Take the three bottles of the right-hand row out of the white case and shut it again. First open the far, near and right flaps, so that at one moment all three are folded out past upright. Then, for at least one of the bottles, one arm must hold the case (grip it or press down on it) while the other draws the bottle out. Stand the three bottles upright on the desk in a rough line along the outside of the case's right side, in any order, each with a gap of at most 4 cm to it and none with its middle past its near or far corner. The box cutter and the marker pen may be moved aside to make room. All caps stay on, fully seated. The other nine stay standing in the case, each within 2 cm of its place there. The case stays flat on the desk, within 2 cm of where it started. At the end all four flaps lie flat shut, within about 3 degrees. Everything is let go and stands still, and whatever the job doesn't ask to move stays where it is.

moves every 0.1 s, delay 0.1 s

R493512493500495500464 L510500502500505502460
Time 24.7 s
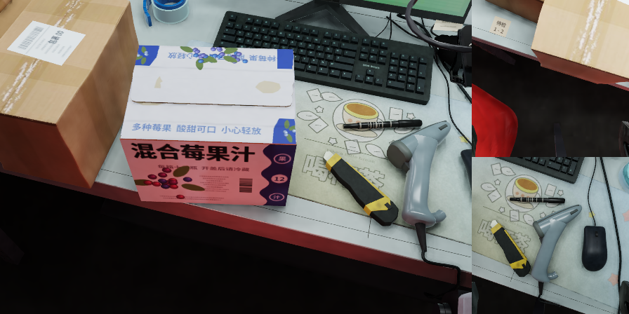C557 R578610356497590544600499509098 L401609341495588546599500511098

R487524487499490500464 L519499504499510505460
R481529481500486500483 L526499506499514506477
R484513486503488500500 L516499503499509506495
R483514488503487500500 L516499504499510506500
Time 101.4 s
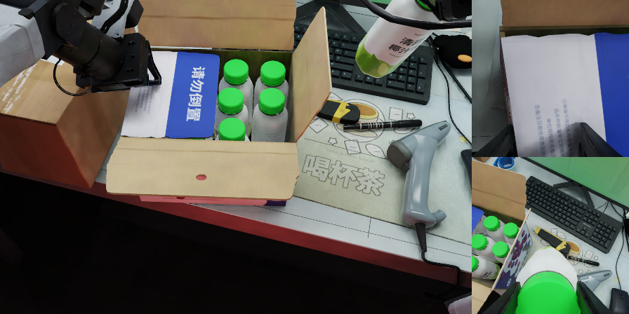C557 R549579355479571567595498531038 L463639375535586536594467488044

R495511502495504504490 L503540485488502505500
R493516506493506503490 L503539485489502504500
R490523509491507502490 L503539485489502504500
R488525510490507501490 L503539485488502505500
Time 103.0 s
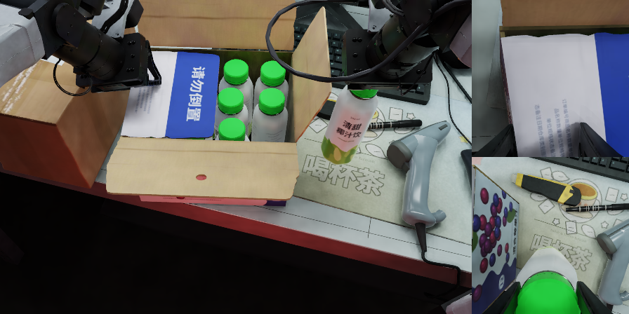C557 R542625363496591542600504502038 L463639375535586536594467488044

R471506494506504497490 L503539485488502505500
R471498498507503497490 L503539485489502504500
R480503495506503497490 L503539485489502504500
R489506490506504498490 L503540485488502505500
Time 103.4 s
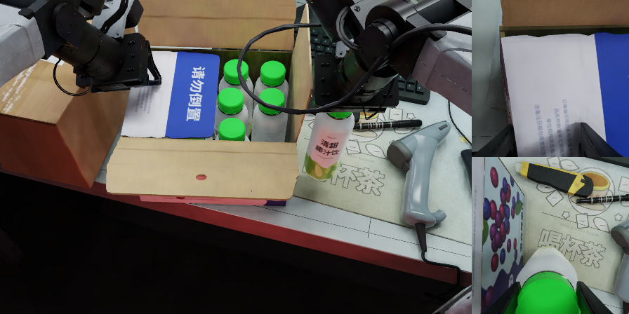C557 R534631360500591542600499500038 L463639375535586536594467488044

R494505485506503499490 L503540485488502505500
R496501483506502502490 L503539485489502504500
R498490490508502504490 L503539485489502504500
R498487497509502505490 L503539485488502505500
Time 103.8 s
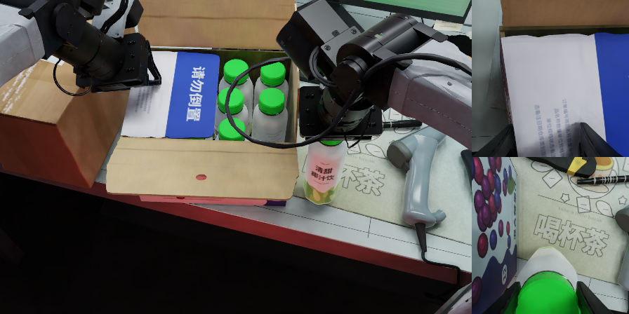C557 R533640354506592540600494499038 L463639375535586536594467488044

R497490502509501505490 L503539485488502505500
R498491502507500504490 L503539485489502504500
R498492501507500503490 L503539485489502504500
R497490502507500504490 L503539485488502505500
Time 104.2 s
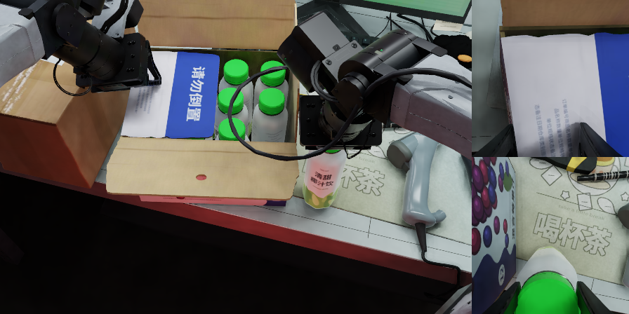C557 R533643354506591541600495497038 L463639375535586536594467488044

R496491502507500504490 L503540485488502505500
R496490502506500503490 L503539485489502504500
R496493502505500503490 L503539485489502504500
R496496502505499503490 L503539485488502505500
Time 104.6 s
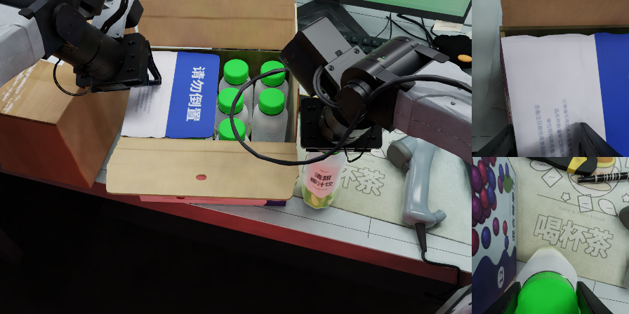C557 R533643354505590543600496497038 L463639375535586536594467488044

R496499501505499502490 L503539485488502505500
R496502501503499502490 L503539485489502504500
R496502501 L503539485489502504500
R496502500 L503539485488502505500
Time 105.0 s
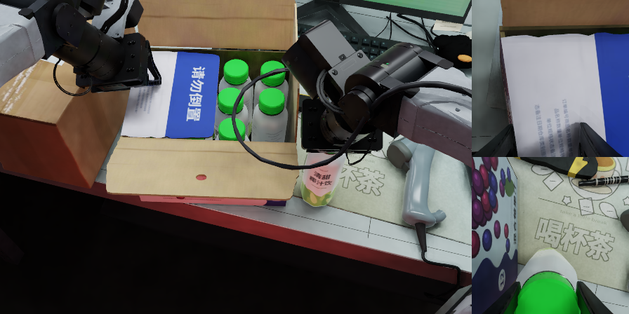C557 R533643354504589546600497497038 L463639375535586536594467488044

R496501500 L503540485488502505500
R496501500 L503539485489502504500
R496501500 L503539485489502504500
R496501500 L503539485488502505500
R496501500 L503540485488502505500
R496501500 L503539485489502504500
R496501500501499501515 L503539485489502504500
R496501500501499501515 L503539485488502505500
R496501500501499501513 L503539485488502505500
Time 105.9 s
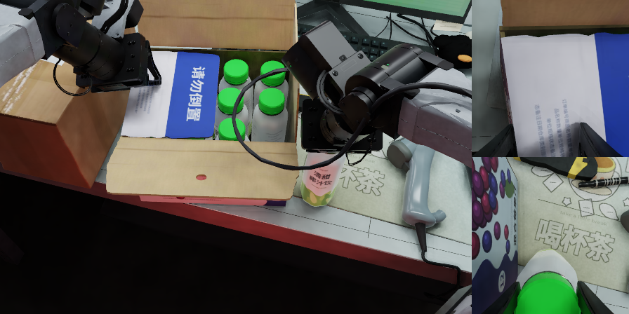C557 R533643354504589546600497497045 L463639375535586536594467488044

R495498500 L503539485489502504500
R495498500 L503539485489502504500
R495498500 L503540485488502505500
R496481500 L503540485488502505500
R497465501 L503539485489502504500
R495441504505497503500 L503539485489502504500
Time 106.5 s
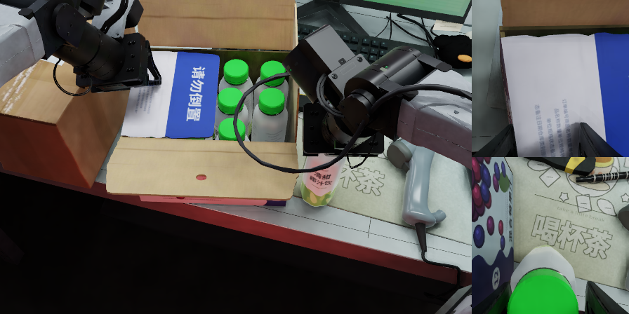C557 R535643353506590543600495497052 L463639375535586536594467488044

R492426509508495505500 L503539485488502505500
R493421508509493504477 L503539485488502505500
R493421508509491503477 L503539485489502504500
R487424509510490503489 L503539485489502504500
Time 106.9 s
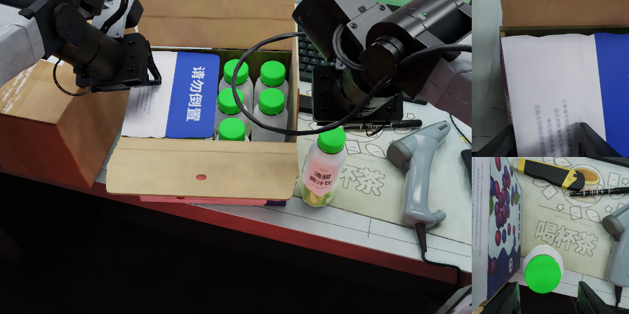C557 R534623353503588546600496500035 L463639375535586536594467488044

R481425511511488503500 L503539485488502505500
R469445509509490502500 L503539485488502505500
R459463507507492502500 L503539485489502504500
R454478505505495502500 L503539485489502504500
